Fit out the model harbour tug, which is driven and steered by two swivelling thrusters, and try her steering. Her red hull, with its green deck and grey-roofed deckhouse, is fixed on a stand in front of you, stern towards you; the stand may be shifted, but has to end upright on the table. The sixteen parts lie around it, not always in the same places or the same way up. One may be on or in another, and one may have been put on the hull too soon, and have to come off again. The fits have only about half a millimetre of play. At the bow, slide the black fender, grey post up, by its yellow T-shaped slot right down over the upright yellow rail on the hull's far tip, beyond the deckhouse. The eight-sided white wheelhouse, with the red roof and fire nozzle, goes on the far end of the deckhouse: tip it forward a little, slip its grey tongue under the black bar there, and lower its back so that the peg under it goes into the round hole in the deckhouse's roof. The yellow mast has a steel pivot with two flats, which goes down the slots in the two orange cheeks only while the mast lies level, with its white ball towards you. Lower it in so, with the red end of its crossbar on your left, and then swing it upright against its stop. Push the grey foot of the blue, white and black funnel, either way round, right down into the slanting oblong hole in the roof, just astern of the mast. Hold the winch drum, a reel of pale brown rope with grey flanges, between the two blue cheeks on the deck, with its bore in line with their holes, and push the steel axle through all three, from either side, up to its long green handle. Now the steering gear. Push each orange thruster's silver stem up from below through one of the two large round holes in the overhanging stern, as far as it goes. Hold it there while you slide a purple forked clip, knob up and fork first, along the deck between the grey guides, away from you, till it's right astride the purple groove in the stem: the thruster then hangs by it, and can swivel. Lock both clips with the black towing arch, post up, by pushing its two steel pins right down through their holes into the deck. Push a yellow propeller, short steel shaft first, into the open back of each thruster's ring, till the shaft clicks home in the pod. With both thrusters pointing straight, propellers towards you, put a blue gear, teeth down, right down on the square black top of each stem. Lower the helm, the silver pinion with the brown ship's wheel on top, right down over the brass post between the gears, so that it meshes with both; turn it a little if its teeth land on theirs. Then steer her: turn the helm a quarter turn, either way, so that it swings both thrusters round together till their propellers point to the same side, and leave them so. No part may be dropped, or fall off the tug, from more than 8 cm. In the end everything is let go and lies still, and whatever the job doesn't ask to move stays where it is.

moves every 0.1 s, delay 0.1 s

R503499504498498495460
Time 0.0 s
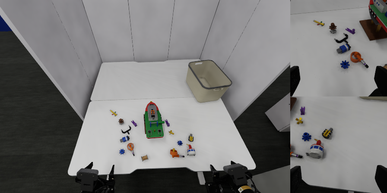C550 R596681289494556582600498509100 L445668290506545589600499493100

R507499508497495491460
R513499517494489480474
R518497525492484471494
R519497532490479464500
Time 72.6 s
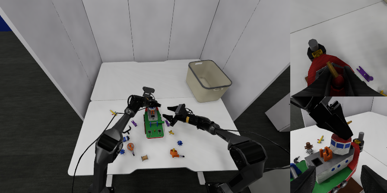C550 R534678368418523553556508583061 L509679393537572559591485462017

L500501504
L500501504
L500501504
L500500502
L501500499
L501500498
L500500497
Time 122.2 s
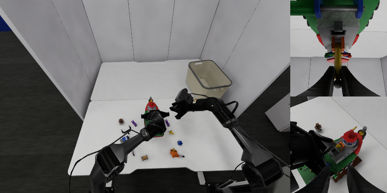C550 R538647357434561543559506581024 L515678366494569572401504487010

L498486519510500500500
L498489516507500500500
L498491515506500499500
L498491515506500499500
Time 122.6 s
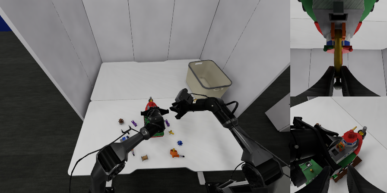C550 R538647357434561543559506581024 L515675372494562578401505488010

L499492514505500499500
L499493513504500499500
L499494513503500500500
L499494510503500500500
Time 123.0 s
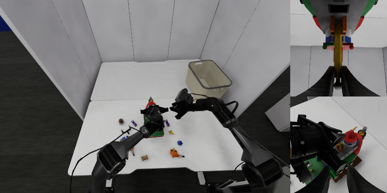C550 R538647357434561543559506581024 L514675376494560580401506489010

L499494507
L499495504
L499495503
L499495503
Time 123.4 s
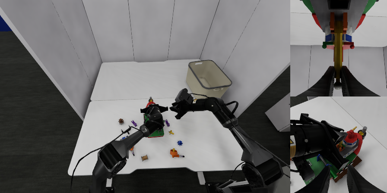C550 R538647357434561543559506581024 L514675377494560580401506489010

L499495502
L499495502
L499496501
L499496501
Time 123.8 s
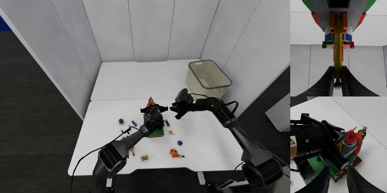C550 R538647357434561543559506581024 L514675377494559580401505489010

L500496500
L500496500
L500497500
L500497500
L500497500
L500497500
L500497500
L500497500
L500498500
L500498500
L500498500
L500498500
L500498500
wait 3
L500501499500500500536
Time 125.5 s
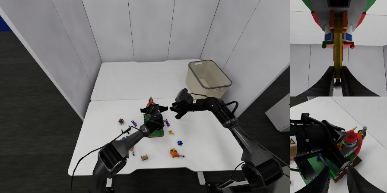C550 R538647357434561543559506581024 L514675378494559581401506489010

L500504499499500500536
L499505498499499500523
L499505498
L499501496
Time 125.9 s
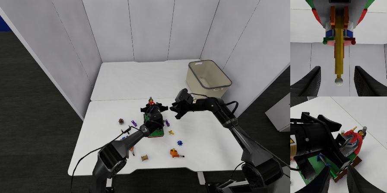C550 R538647357434561543559506581024 L514673378495558581401506490045

L498498493
L497490487498498499500
L497483482498498497500
L488478481500495489500
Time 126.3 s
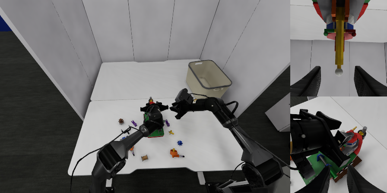C550 R538647357434561543559506581024 L514669377496556582401508490045

L480476482501491482500
L469484485501486472500
L462494488500483466500
L459516493495478464500
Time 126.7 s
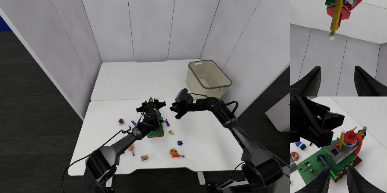C550 R538647357434561543559506581024 L509657373500552585406529482045

L460532495490476464500
L462548494485472465500
L463557493482470466500
L464559490481468467500
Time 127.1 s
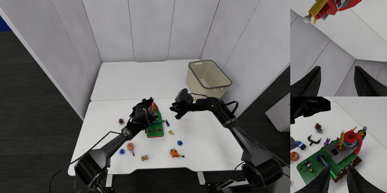C550 R538647357434561543559506581024 L496661374499558582432559457045

L465558488482467468500
L467557484482466469500
L469557482483465469500
L471555480483463470500
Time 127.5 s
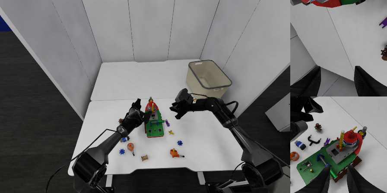C550 R538647357434561543559506581024 L483673373494570571474568431045

L473554479483462470500
L475551477484462471500
L476551475484461472500
L479549473484460473500
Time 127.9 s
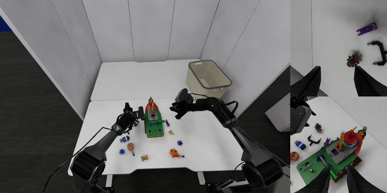C550 R538647357434561543559506581024 L472684370493580559525559423045

L482546473485459474500
L484544472485459475500
L485542471485458475500
L487540471485458476500
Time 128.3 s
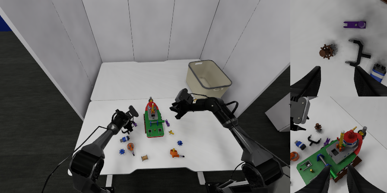C550 R538647357434561543559506581024 L462694365493588547569538439045

L489538471485457476500
L491536471485457477500
L492534471485457477500
L494532471484456478500
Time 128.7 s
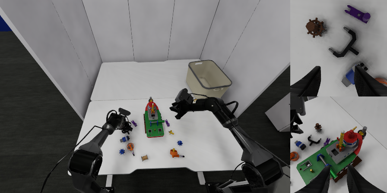C550 R538647357434561543559506581024 L455703358497593536596513474045

L496530472484456478500
L498527473484456479500
L499526473484456479500
L501524474484456480500
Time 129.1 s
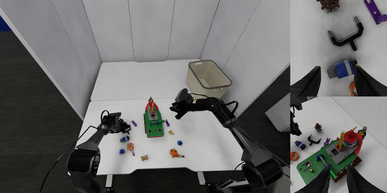C550 R538647357434561543559506581024 L450710351504596527598491520045

L502523474483456480500
L502521476483456480500
L503519478483456479500
L504517479483456479500
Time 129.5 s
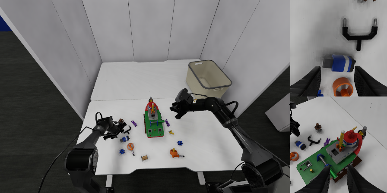C550 R538647357434561543559506581024 L448715345512597520574478563045

L505516480483456479500
L505514482482456479500
L505513484482456479500
L505512486482456479500
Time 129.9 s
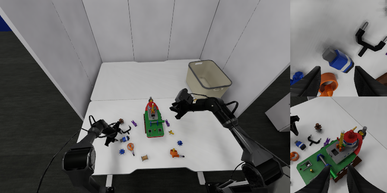C550 R538647357434561543559506581024 L448717340521596517538476589045

L505511487482456479500
L505509489482458479500
L504508491483459479500
L505507492485467482500
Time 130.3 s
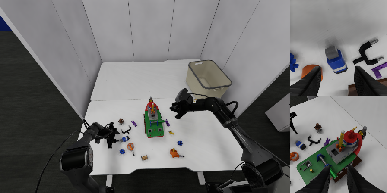C550 R538647357434561543559506581024 L448719337531594517489486598045

L506507491488475485500
L508507491491486489500
L509507491493492492500
L509507491494496494500
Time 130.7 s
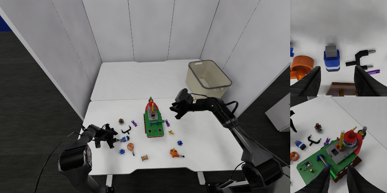C550 R538647357434561543559506581024 L449719336537591519460497592045

L509507491494497494500
L509507491495498495500
L509507491495498495500
L507505492496498495500
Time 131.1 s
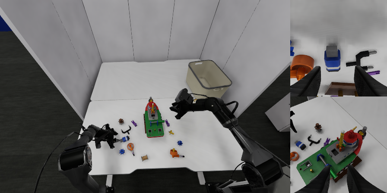C550 R538647357434561543559506581024 L449719336539590518458499591045

L505503494497499497500
L503501497
hold
hold
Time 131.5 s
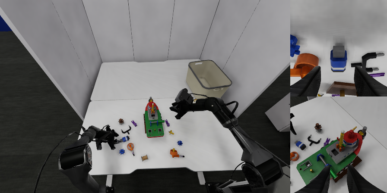C550 R538647357434561543559506581024 L451720334541590516457504590045

hold
L501506501
L503511501
L503518503500500499500
L503520505
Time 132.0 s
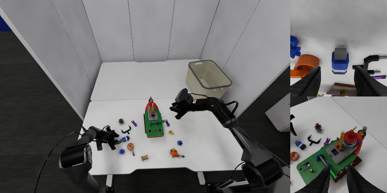C550 R538647357434561543559506581024 L451722334542589515456506590045

L503519506
L502513505
L501510504
L501509504
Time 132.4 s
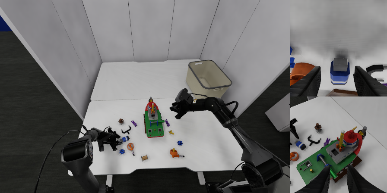C550 R538647357434561543559506581024 L453727334544589515456507589045

L502510503
L502510503
L501508503
L501507503
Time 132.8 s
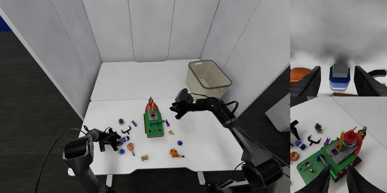C550 R538647357434561543559506581024 L454730335544589515456507589045

L501508503
L501506502
L500504502
L499502502
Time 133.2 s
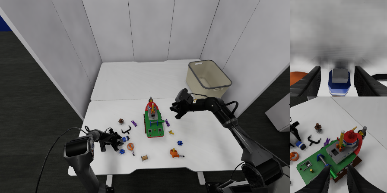C550 R538647357434561543559506581024 L454732335544589515456507589045

L499501502
L499501502
L499501502
L499501502
hold
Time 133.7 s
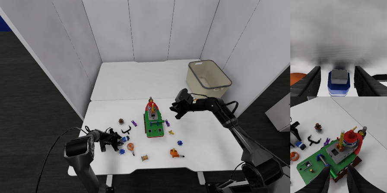C550 R538647357434561543559506581024 L454733335543589515456506590045

hold
L500500500500500500460
L500500500500500500460
L500500500500500500469
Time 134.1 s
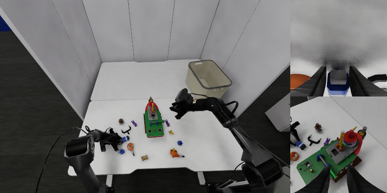C550 R538647357434561543559506581024 L454733336542589516457505590026

L500500500500500500481
L500500500500500500481
L500500500500500500481
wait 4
R501499493503498496520 L500494501
R503497486506496493520 L500488501
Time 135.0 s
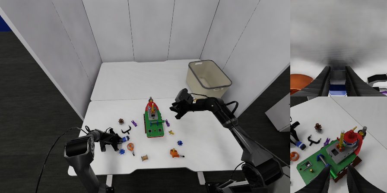C550 R539647357434561544559506581029 L454733336542589516457505590020

R504497477514492485510 L503475504502501500490
R504496468521488478500 L506462507504503501490
R499497469527484474500 L518452518512506502490
R497498475531483472500 L529448526518509503490
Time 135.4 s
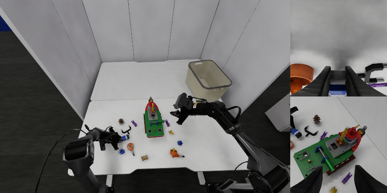C550 R539646350440564547550484585043 L455727337541589517457502590020

R492496479533481474500 L542444531524512502490
R489493480534480475500 L548442534528512502490
R487488481534480478500 L551438532530511501490
R485485480533480480500 L553435528530511500490
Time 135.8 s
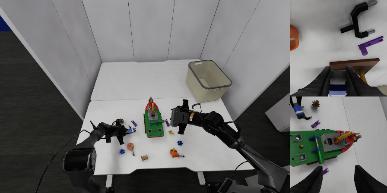C550 R535644342446562557521444580043 L468712345543585531470481593020

R488486484527484486500 L553432520529510499490
R491488487520488490500 L553430515529510498490
R495493492512493495500 L552428507528509496490
R498496495506496497500 L551426502527508495490
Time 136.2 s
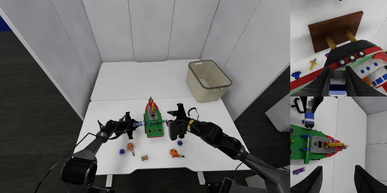C550 R531640337445554564497422563043 L486695352549573549482454587020

R500499497502498499500 L548424495526508494490
R500499497 L546423490525508493490
R500499497 L542424485523507492490
R500499497 L539426481522506491490
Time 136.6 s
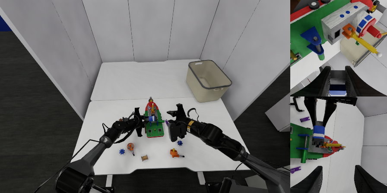C550 R530639337445553564494420560043 L500678351557558558487437576020

R500500497 L528439483517504492490
R500500498 L519451486514503494490
L508466494509501496490
L502477498506500497490
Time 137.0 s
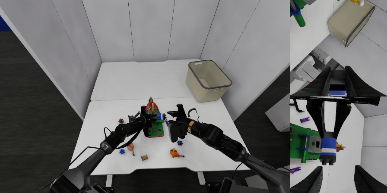C550 R531639336444552564494420560043 L513661346565542563486425565020

L499482501505500498490
L499484501504500498490
L499484501504500498490
L499485501504499498490
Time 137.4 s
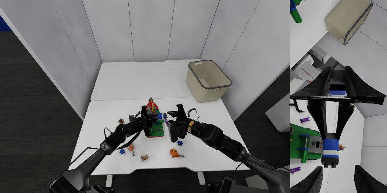C550 R531639336444552564494420560043 L513660346566541563486424564020

L499487500503500499490
L499491500
L499496500
hold
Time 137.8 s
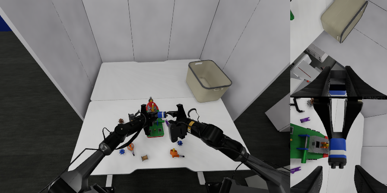C550 R531639336444552564494420560043 L513656346566538565485422561020

hold
hold
R497502502
R495505505
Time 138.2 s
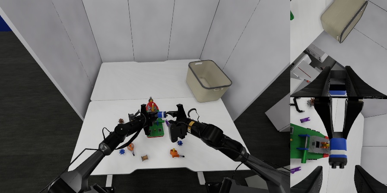C550 R531639336444552564494420560043 L513656346566538565485422561020

R491508509
R489511512500501499500
R490512513
R492510513
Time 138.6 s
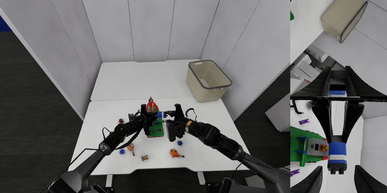C550 R528641338443552564494420560043 L513656346566538565485422561020

R494508512
R494506511
R495505511
R496505511
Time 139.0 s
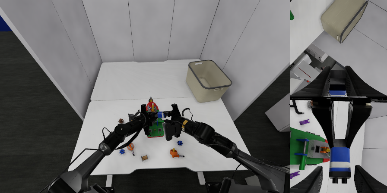C550 R526643340444553564493420560043 L513656346566538565485422561020

R497504511
R498502509
R500501508
R500500507
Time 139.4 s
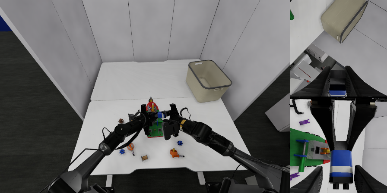C550 R524645341444553563493421560043 L513656346566538565485422561020

R501500506
R500500506
R501500506
R501499505
R500499503
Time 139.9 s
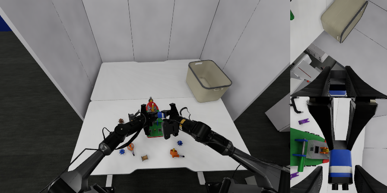C550 R525645342444553564494420560043 L513656346566538565485422561020

hold
hold
hold
hold
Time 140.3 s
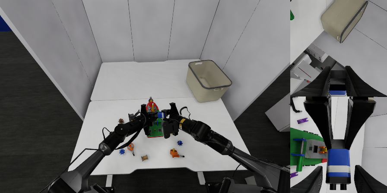C550 R525645343445553565494420560043 L513656346566538565485422561020

R500500500500500500460
R500500500500500500460
R500500500500500500471
R500500500500500500471
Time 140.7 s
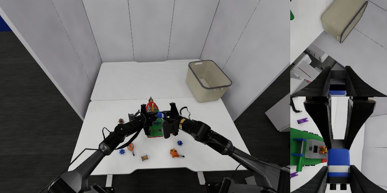C550 R525645343445553565494420560030 L513656346566538565485422561020

R500500500500500500471
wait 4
L500500500500500500516
L501500499500500500516
L500500500500500500513
hold
R499503502502499495490 L496499497
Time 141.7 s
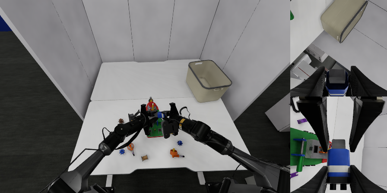C550 R524645343445553564494420560030 L513656346566538565485422561035

R498506505504497490490 L492497493
R496514511509493479490 L483495488501501502500
R495522515513490470490 L477496484503501504500
R493526518516487462490 L473500490510506513500
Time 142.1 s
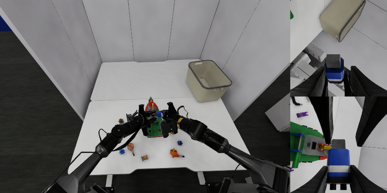C550 R523647346449555566482418555030 L510653344566537565485421560035

R493527519517486459490 L472505496517510521500
R493525520517485458490 L471512503524516530500
R493523520517485457490 L471515506528519534500
R492521519517485457490 L471516508530522536500
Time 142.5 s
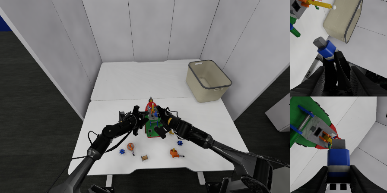C550 R520655351461561569446425537030 L501653344565539566504412548035

R492520519518485457490 L471515510530524536500
R491517518518485457490 L473516514530526536500
R490515518517485457490 L474517518529526535500
R491515515515487463490 L474518519528527534500
